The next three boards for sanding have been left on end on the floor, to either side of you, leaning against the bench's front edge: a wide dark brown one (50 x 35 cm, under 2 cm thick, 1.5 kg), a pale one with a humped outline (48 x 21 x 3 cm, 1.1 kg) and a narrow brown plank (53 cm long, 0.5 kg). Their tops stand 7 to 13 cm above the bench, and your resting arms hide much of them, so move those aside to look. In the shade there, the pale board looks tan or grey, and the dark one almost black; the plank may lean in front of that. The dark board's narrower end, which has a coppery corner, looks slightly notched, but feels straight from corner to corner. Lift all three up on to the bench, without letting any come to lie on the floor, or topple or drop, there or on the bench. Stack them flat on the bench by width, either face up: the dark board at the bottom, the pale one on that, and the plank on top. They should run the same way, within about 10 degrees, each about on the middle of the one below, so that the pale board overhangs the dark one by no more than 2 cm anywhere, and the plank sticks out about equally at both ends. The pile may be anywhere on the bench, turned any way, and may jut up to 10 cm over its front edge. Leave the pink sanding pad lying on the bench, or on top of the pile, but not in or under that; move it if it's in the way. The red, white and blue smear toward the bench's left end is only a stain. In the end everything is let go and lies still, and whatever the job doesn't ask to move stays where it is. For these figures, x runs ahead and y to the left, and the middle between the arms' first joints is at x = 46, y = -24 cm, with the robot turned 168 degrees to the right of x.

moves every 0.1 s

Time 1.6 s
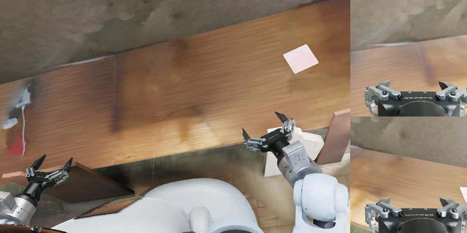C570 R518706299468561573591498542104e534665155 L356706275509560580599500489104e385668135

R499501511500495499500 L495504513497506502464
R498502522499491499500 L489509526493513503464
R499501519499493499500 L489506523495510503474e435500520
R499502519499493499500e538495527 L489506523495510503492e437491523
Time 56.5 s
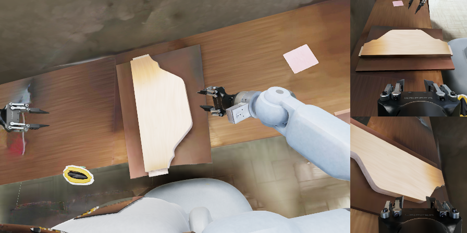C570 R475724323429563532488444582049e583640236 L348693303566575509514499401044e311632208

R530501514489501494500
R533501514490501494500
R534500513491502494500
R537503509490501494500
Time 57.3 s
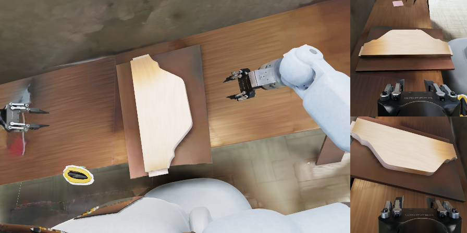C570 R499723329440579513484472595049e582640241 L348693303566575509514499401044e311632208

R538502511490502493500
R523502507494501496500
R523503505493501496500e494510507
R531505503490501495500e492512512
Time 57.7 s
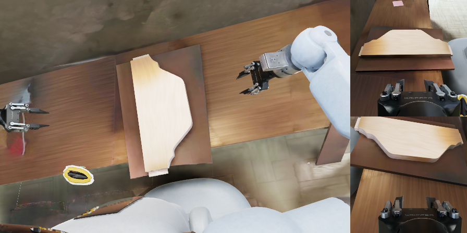C570 R510723331445584504484485598049e580643245 L348693303566575509514499401044e311632208

R537501510490502494500
R525502507494501496500
R523502505494501496500
R532504500490500494500
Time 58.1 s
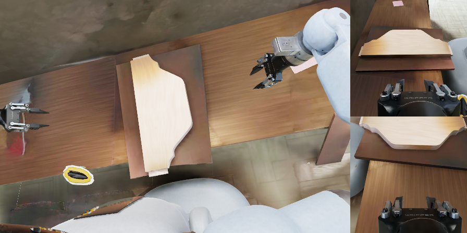C570 R522722333451587495485497599049e578645250 L348693303566575509514499401044e311632208

R538501505490501494500e493493520
R539500500493501494500e499486513
R540499495494500493500
R539499491494500493500
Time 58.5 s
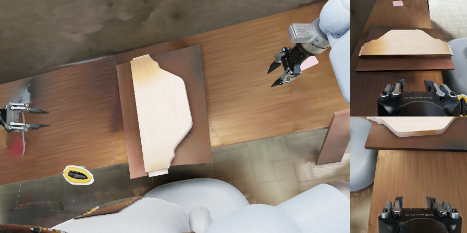C570 R536720333457589486486508599049e577640255 L348693303566575509514499401044e311632208

R538498488496500494500
R539498484497499494500
R538498483497499494500
R524499488498499496500
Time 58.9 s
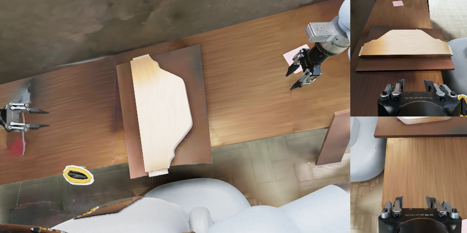C570 R549718328463591483486513598049e580630254 L348693303566575509514499401044e311632208

R525499488498499495500
R530498484497499495500
R536496482497499494500
R525499488498499496500
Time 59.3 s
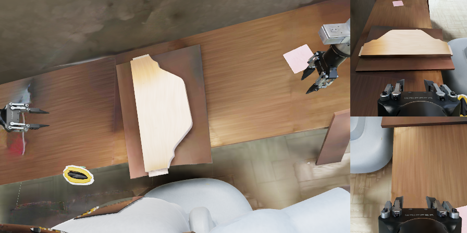C570 R560717323469593480486516598049e582624252 L348693303566575509514499401044e311632208

R524499488498499496500
R531498484497499495500
R538496482497500494500
R525498488498500496500
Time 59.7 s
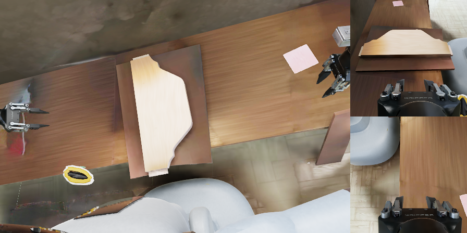C570 R571715318475594478487519597049e582618251 L348693303566575509514499401044e311632208

R524502487498499497500
R530505482497498496500
R535506480497500495500
R531513480497500495500
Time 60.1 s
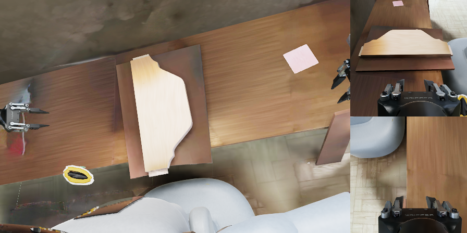C570 R581716313480595475487522597049e583616249 L348693303566575509514499401044e311632208

R528520479497499496500
R525522480498499497500
R521527481
R516530483
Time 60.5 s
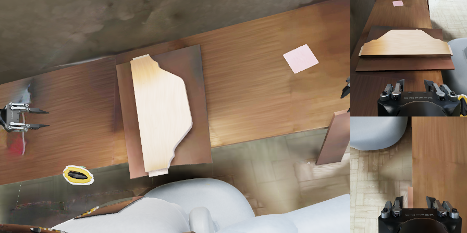C570 R589725307482595475487523596049e584617248 L348693303566575509514499401044e311632208

R513529483497500498500
R508517489
R506514491
R506516493
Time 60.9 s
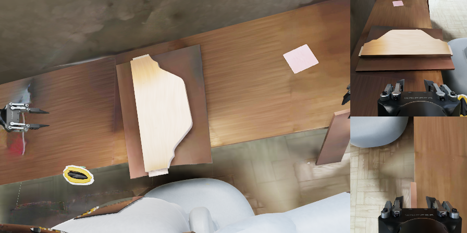C570 R591731305483595474488524596049e583618249 L348693303566575509514499401044e311632208

R505517491
R504514492
R504511492e498497506
R504509493e498497505
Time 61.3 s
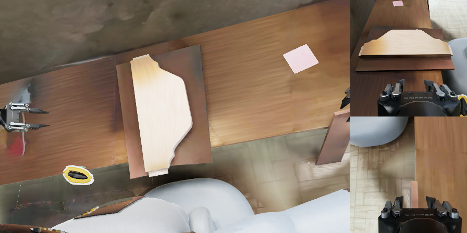C570 R592737303483595473488525596049e582619251 L348693303566575509514499401044e311632208

R505507494
R504507494
R503507494
R503508494
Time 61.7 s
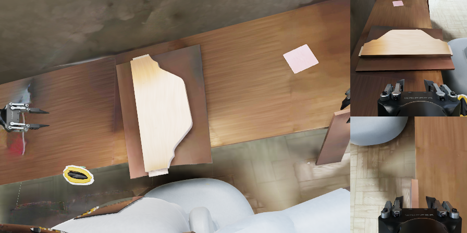C570 R592739303483595473488525596049e582619252 L348693303566575509514499401044e311632208

R503507494
R503504494
R503502495
R502502495
R502502495
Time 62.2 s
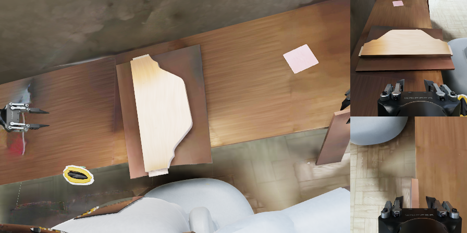C570 R592740302483595473488525596049e582619252 L348693303566575509514499401044e311632208

R502502495
R502502496
R501501498
hold
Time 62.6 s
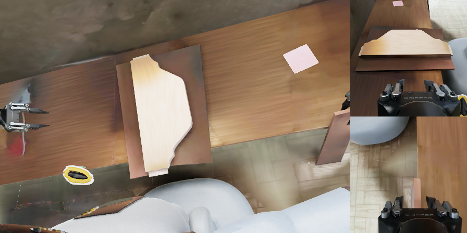C570 R593740301484595472487526596049e582619252 L348693303566575509514499401044e311632208

hold
hold
R501500500501500500460
R501499500502499500460
R500498500501500501462
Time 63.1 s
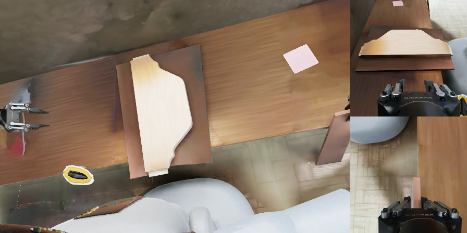C570 R593740301484595473487525596016e583619250 L348693303566575509514499401044e311632208

R499499501500500501481
R501487492502500500487
R503475482505500501487
R498464481506500503487
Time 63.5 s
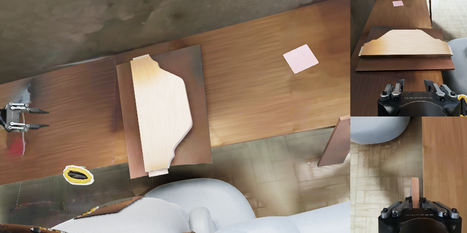C570 R594734296483596476487522597013e585617241 L348693303566575509514499401044e311632208

R488459486506499503490
R482452491506499504490
R480448491506500505490
R480446492506500504490
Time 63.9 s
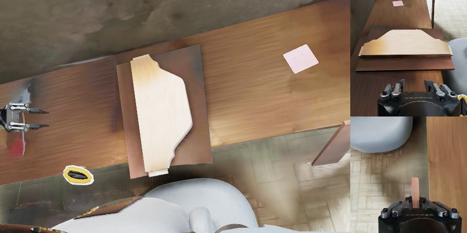C570 R589715290478596482487515598013e588615221 L348693303566575509514499401044e311632208

R481446493506500504490
R481446492506499504490e497465472
R484446487505499503490
R483448485504499502490
